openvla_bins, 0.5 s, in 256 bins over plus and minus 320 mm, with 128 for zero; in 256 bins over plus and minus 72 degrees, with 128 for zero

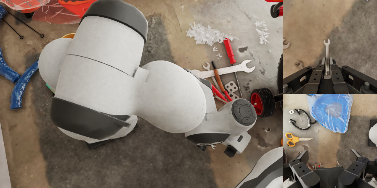R 367 250 712, -1 27 96, -92 39 -11, 85. L 226 159 970, -8 35 93, -63 71 -32, 7. Camera 1072, 0 -25 -97

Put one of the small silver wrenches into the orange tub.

128 128 128 128 128 128 255 118 71 132 121 114 100 0
